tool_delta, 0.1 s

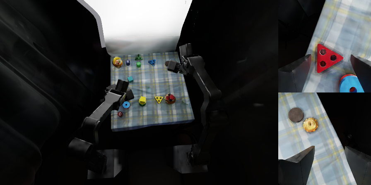R 255 765 446, 14 91 38, 94 0 -33, 47. L -141 837 298, -17 91 37, 92 0 40, 60. Camera 875, -1 93 38, 100 1 0

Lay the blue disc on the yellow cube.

R500500500500500500501 L499502499499500501499
